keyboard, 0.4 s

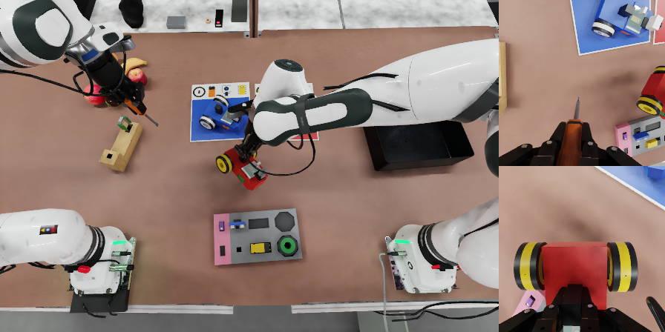R -29 786 332, -32 91 -26, 70 41 58, 19. L -331 624 418, 23 96 -18, 96 -25 -11, 21. Camera 936, -2 93 36, 100 2 0

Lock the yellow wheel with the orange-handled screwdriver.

R> a15 f20 s14 i12 q15 l11 x19 L> a101 f16 s21 i1 e3 j7 x20
